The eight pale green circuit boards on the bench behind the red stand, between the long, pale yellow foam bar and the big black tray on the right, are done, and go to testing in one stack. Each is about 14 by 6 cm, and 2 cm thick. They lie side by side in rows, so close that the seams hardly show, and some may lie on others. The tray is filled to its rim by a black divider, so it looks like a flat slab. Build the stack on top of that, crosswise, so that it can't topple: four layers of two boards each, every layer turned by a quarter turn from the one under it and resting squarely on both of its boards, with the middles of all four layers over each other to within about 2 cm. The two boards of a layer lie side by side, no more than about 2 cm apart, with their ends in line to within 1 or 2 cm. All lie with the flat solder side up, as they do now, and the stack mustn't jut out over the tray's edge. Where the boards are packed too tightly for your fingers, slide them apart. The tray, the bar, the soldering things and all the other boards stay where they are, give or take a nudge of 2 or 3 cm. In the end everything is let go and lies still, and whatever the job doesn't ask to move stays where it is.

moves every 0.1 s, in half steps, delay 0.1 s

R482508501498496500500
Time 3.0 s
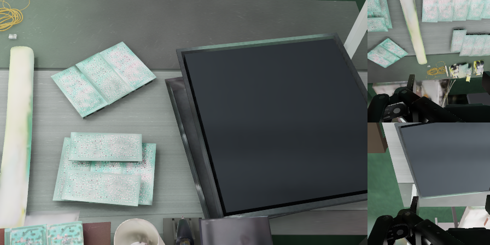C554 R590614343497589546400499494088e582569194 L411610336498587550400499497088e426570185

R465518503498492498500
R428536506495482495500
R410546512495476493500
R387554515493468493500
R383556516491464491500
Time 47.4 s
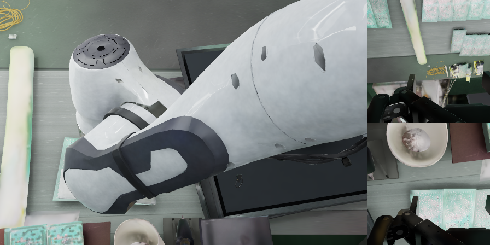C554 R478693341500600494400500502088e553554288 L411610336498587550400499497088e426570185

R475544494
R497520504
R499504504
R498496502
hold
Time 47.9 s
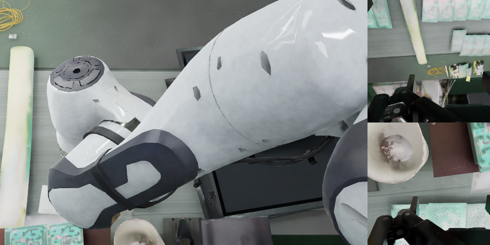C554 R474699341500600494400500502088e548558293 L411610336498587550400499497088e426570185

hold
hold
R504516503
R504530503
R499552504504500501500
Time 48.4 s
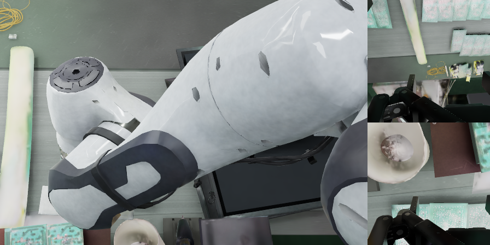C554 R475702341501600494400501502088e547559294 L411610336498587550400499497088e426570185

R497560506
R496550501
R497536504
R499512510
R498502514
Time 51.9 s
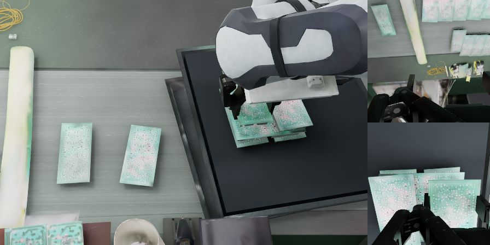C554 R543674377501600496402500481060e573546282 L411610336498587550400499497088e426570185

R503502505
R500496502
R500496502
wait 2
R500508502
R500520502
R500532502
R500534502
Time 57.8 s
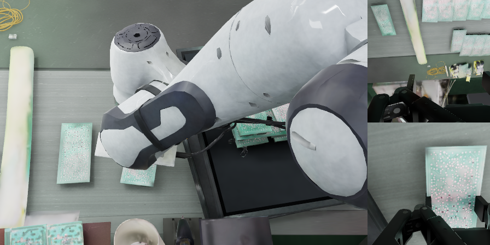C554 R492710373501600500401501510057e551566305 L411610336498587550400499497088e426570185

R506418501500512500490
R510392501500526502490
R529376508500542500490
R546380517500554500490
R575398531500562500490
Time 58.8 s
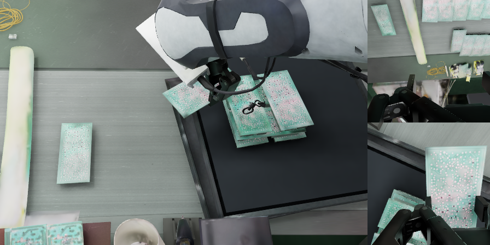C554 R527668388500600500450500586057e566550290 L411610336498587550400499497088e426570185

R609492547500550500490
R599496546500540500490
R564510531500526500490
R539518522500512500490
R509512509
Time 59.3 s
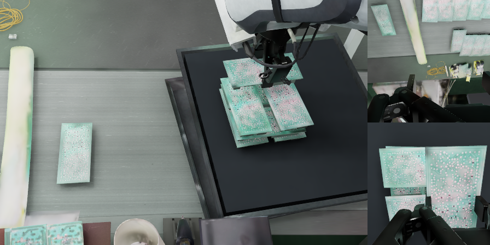C554 R549669397500600500480500598057e570551292 L411610336498587550400499497088e426570185

R501502506
R497496504
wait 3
R500508500
R500520500
R500532500
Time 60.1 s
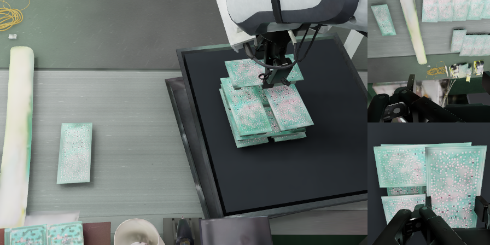C554 R549670398500600500480500598057e570552293 L411610336498587550400499497088e426570185

R500536502
R500524502
R500514502
R500508502
R500510502
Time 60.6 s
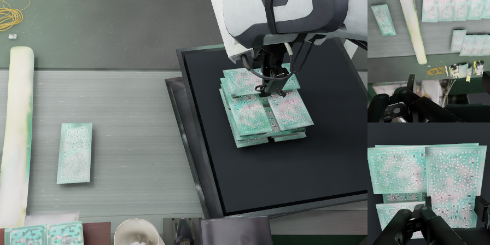C554 R549676398500600500480500598057e569553296 L411610336498587550400499497088e426570185

R500508502500500500514
R500504502500500500506
R500502502500500500506
hold
hold
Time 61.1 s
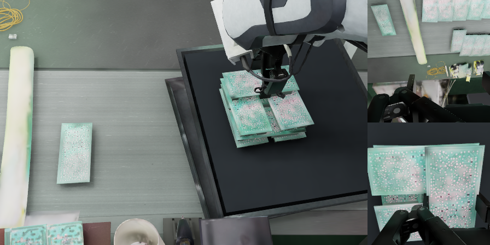C554 R549677398500600500480500598063e569553296 L411610336498587550400499497088e426570185

hold
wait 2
R500482500
R500462500
R483446494500494500500
R465446487500486500500
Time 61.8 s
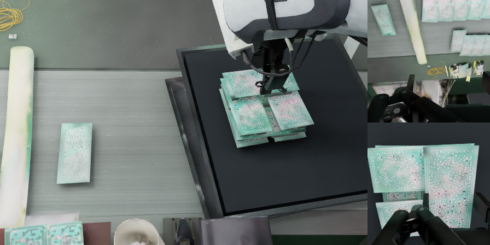C554 R548671398500600500479500598063e569552295 L411610336498587550400499497088e426570185

R425476475500472500525
R397498468500462498525
R380522465500454498523
R379530469500448500513
R383534472500442500500
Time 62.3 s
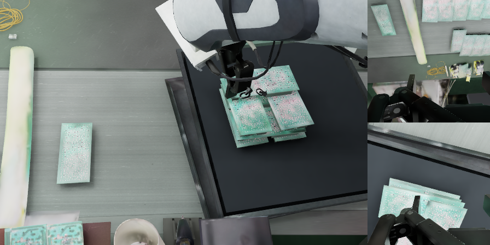C554 R524670391500600500448500585086e565552292 L411610336498587550400499497088e426570185

R381532471500440500500
R377530467500438498500
R379530469500438498500
R381532473502440500500
R379532471500442500500
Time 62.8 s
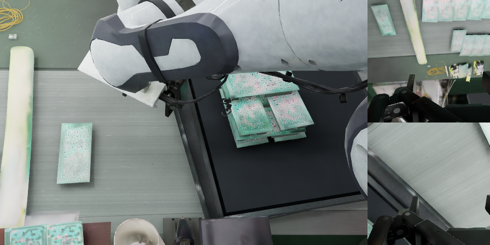C554 R491679382500600500409500542088e555558297 L411610336498587550400499497088e426570185

R383538472500446500500
R383544472500450498500
R406560479500458498500
R426572484500468498500
R462564497500484500500
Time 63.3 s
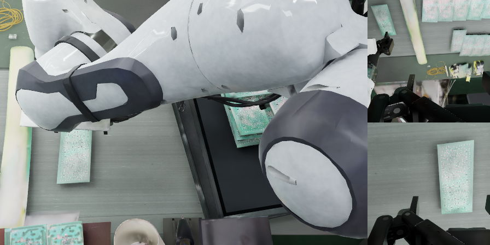C554 R462691374500600499400500497088e543570304 L411610336498587550400499497088e426570185

R484548502
R499518504
hold
hold
hold
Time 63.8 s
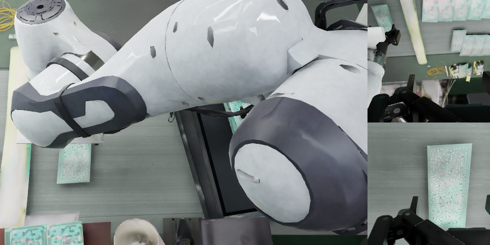C554 R458700374499600499400499493088e539576307 L411610336498587550400499497088e426570185

hold
hold
hold
hold
R502512500
R502526500
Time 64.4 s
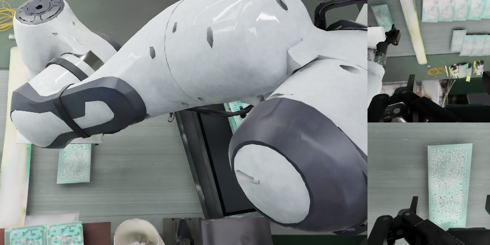C554 R459700374500600499400500493088e538577308 L411610336498587550400499497088e426570185

R500542502
R495548503
R495540503
R495530503
R497514504502500500460
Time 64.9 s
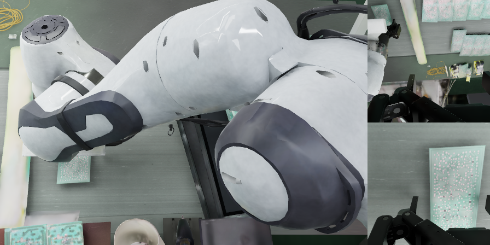C554 R459710373500600499400500493088e536581309 L411610336498587550400499497088e426570185

R497504504502500500460
R498500502500500500460
R498500502500500500460
R500500502500500500460
R498500500500500500460
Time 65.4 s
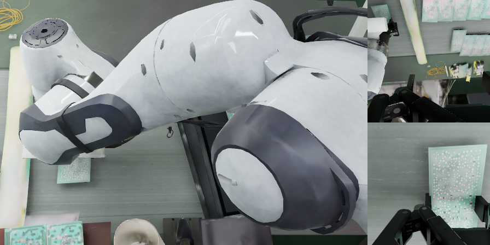C554 R459711374500600500400500493058e536582309 L411610336498587550400499497088e426570185

R498500500500500500460
R498482500500500500460
R500464500
R512426500500508500490
R525402497498518500490
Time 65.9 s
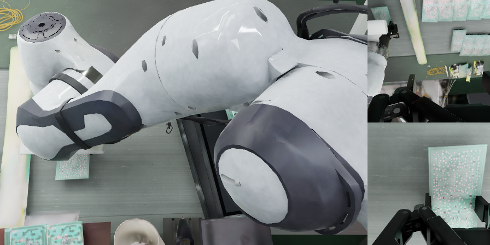C554 R459704374500600501400500495058e539577307 L411610336498587550400499497088e426570185

R561398498498530500490
R587408500500538500490
R613430504500542502490
R617440502500544502490
R619448502500548500490
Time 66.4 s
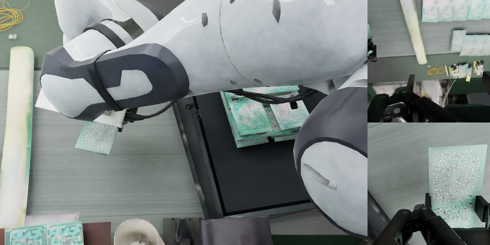C554 R482681376500600499405500531058e551560297 L411610336498587550400499497088e426570185

R619450502502552500490
R617450502502552500490
R621450503500552500490
R621450503500552500490
R619450502500552500490
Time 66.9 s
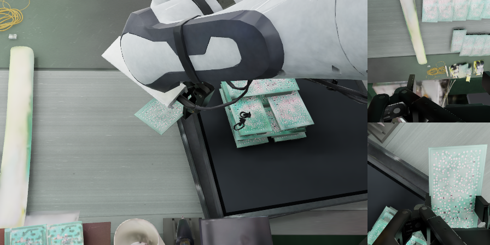C554 R513668378500600500432500573058e565549285 L411610336498587550400499497088e426570185

R619452502500550500490
R619454502500548500490
R617472504500542500490
R615488502500536500490
R585528502500528500490
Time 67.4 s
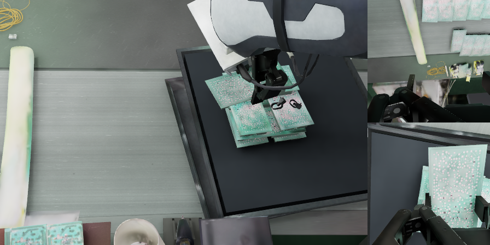C554 R542658380500600500465500594058e574544276 L411610336498587550400499497088e426570185

R558554502502522500490
R522562501502516500490
R508550503500510500490
R500518502
hold
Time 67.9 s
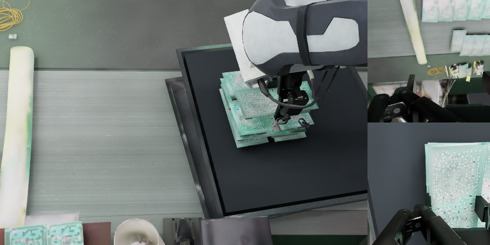C554 R553670380501600499481501598058e575545279 L411610336498587550400499497088e426570185

R498496500
hold
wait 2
R500510498
R500520498
R500532502
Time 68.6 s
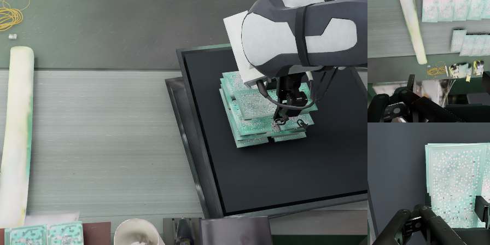C554 R553671380500600499481501598058e575545280 L411610336498587550400499497088e426570185

R499534504
R499526504
R500516502
R500508502
R500508502
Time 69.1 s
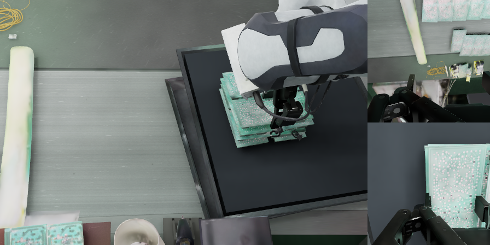C554 R553677380501600499481501598058e573546283 L411610336498587550400499497088e426570185

R500506502502498500514
R500504502502498500506
R500502502500500500506
hold
hold
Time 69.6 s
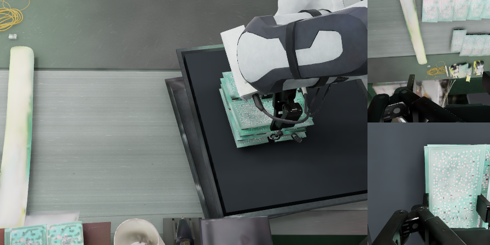C554 R552677380500600500480500598063e573547283 L411610336498587550400499497088e426570185

hold
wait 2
R500486500
R500472500
R500440498
R503420496
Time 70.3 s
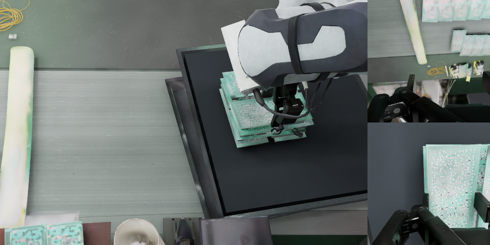C554 R552674381500600500481500598063e574546281 L411610336498587550400499497088e426570185

R503406496500500500525
R503406496500500500525
R503426496500500500523
R503446496498500498513
R502478498
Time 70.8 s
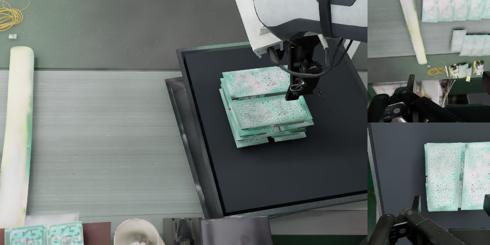C554 R553651380500600500480500598088e578543271 L411610336498587550400499497088e426570185

R500494500
hold
hold
hold
hold
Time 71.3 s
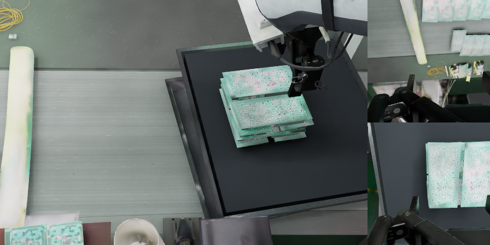C554 R552650380500600500480500598088e578543271 L411610336498587550400499497088e426570185

hold
hold
hold
hold
hold
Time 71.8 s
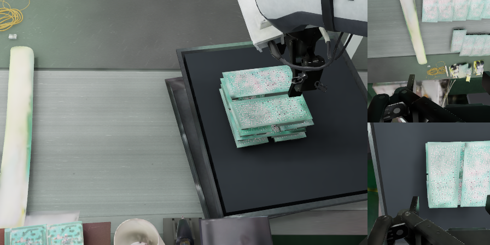C554 R553650380500600500480500598088e578543271 L411610336498587550400499497088e426570185

hold
hold
hold
hold
hold
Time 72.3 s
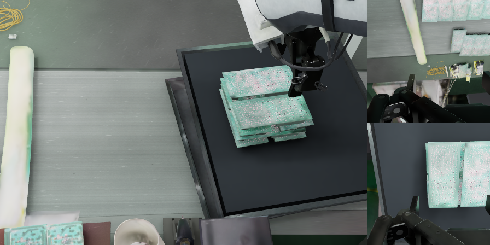C554 R553650380500600500480500598088e578543271 L411610336498587550400499497088e426570185

done
